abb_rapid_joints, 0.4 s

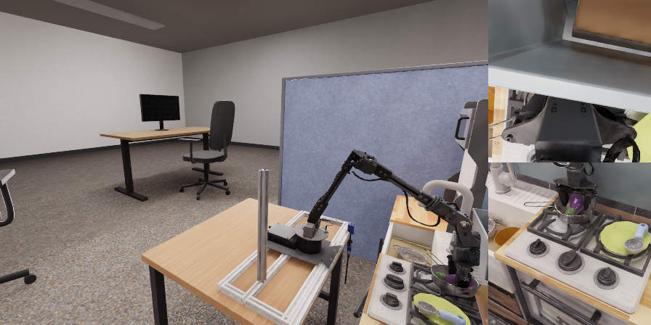R joints 7 25 4 2 53 -6, 381 53 47, 12 3 -99, 21 -98 0, 46. Camera 262 -714 477, -59 77 -22, 79 61 0
MoveAbsJ [7.2,24.8,4.4,1.8,53.2,-5.6], vmax, fine, tool0;
g_MoveTo 46.1;

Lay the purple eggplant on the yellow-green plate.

MoveAbsJ [7.2,25.1,5.8,1.7,51.6,-5.5], vmax, fine, tool0;
g_MoveTo 47.5;
